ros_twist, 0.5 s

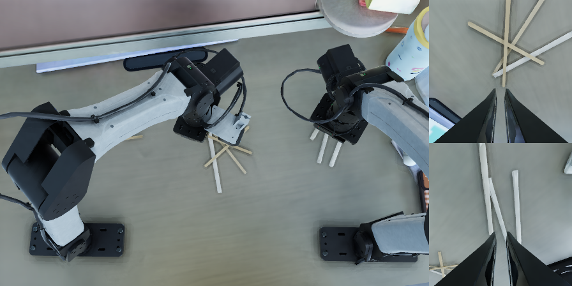R 243 -235 45, 2 -4 -100, -53 -85 2, 19. L 248 49 49, 2 -3 -100, -94 35 -3, 16. Camera 1 -1 856, 25 2 -97, 2 -100 -2

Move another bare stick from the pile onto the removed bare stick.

right_twist: {linear: {x: 0.000, y: -0.020, z: 0.023}, angular: {x: 0.00, y: 0.00, z: 0.00}}
right_gripper: {position: 0.019}
left_twist: {linear: {x: -0.002, y: 0.003, z: -0.015}, angular: {x: 0.01, y: 0.00, z: -0.01}}
left_gripper: {position: 0.015}
